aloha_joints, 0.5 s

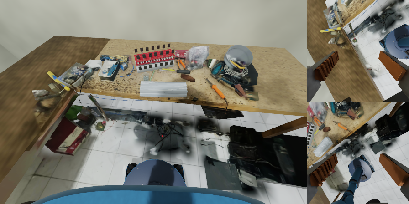R joints 86 14 -106 -60 -128 -98, 301 -487 387, 37 3 -93, -60 -76 -26, 68. L joints -92 15 -108 -124 132 -6, 297 486 391, 39 3 -92, -59 -76 -27, 68. Base. Head 0 56. Camera 187 -2 554, 56 2 -83, 2 -100 -1
[-1.606, 0.267, -1.893, -2.159, 2.304, -0.099, 1.00, 1.496, 0.243, -1.858, -1.048, -2.230, -1.706, 1.00, 0.000, 0.000, 0.000, 0.000, 0.980]

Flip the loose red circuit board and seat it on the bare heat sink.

[-1.606, 0.266, -1.893, -2.159, 2.304, -0.099, 1.00, 1.496, 0.244, -1.858, -1.047, -2.230, -1.706, 1.00, 0.024, -0.006, 0.022, 0.000, 0.979]
